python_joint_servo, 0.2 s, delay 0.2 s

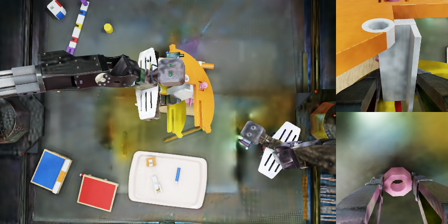R joints 21 -12 61 -2 40 54, -72 -294 12, 0 -1 -100, 86 -51 1, 28. L joints 15 4 18 -32 31 30, 68 -17 178, -11 -68 -72, -98 -3 18, 27. Camera -6 -4 846, 4 1 -100, 1 -100 -1
right.servo_j([0.368, -0.217, 1.065, -0.027, 0.705, 0.944])
right.gripper.move(0.028)
left.servo_j([0.264, 0.062, 0.307, -0.552, 0.540, 0.520])
left.gripper.move(0.027)

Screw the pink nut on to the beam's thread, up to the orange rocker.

right.servo_j([0.372, -0.268, 1.048, -0.027, 0.766, 0.940])
right.gripper.move(0.000)
left.gripper.move(0.000)
